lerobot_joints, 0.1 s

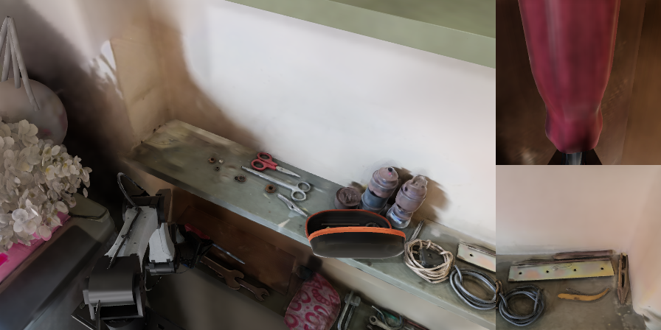R joints -18 52 66 -48 -16 -9, 276 -352 761, 84 1 -54, 0 -100 -2, 98. L joints 33 207 103 59 44 -62, 392 427 59, 80 -30 -51, 52 -7 85, 9. Camera -118 8 1149, 60 32 -74, 48 -88 1
{"right_j1.pos": -17.9, "right_j2.pos": 51.7, "right_j3.pos": 65.6, "right_j4.pos": -47.9, "right_j5.pos": -15.9, "right_j6.pos": -9.3, "right_grip.pos": 100, "left_j1.pos": 32.9, "left_j2.pos": 206.8, "left_j3.pos": 103.0, "left_j4.pos": 58.6, "left_j5.pos": 43.9, "left_j6.pos": -62.3, "left_grip.pos": 9}

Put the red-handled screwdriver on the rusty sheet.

{"right_j1.pos": -17.9, "right_j2.pos": 51.7, "right_j3.pos": 65.6, "right_j4.pos": -47.9, "right_j5.pos": -15.9, "right_j6.pos": -9.3, "right_grip.pos": 100, "left_j1.pos": 32.4, "left_j2.pos": 208.0, "left_j3.pos": 102.1, "left_j4.pos": 58.4, "left_j5.pos": 43.4, "left_j6.pos": -62.7, "left_grip.pos": 0}
